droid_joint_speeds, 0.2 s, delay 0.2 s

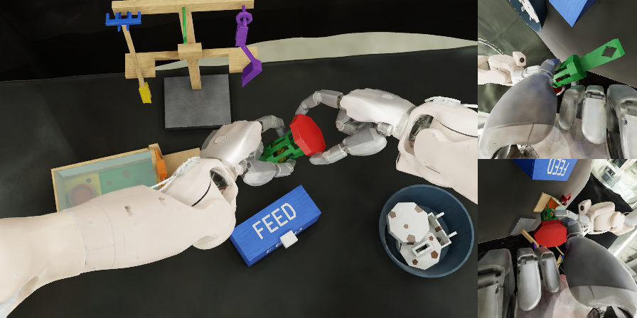R joints 111 -50 -53 86 -44 -8 24, 486 -153 175, -13 73 -67, -99 -10 9, 69, tips -56 -59 202, -54 -144 201, -22 -78 97, -3 -80 91, 16 -86 80. L joints 94 -19 -30 90 -44 -34 -20, 480 -104 146, 3 -70 -72, 99 13 -8, 41, tips -47 73 197, -46 125 198, -25 79 98, -3 80 94, 15 86 83. Camera 169 10 1055, 32 -4 -95, -12 -99 0

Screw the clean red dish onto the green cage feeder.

[-0.19, -0.09, 0.28, -0.01, -0.17, 0.07, -0.10, 0.46, 0.000, 0.000, 0.000, 0.000, 0.000, 0.000, 0.000, 0.000, 0.000, 0.000, 0.000, 0.000, 0.000, 0.000, 0.000, 0.00, 0.00, 0.00, 0.00, 0.00, 0.00, 0.00, 0.76, 0.000, 0.000, 0.000, 0.000, 0.000, 0.000, 0.000, 0.000, 0.000, 0.000, 0.000, 0.000, 0.000, 0.000, 0.000]
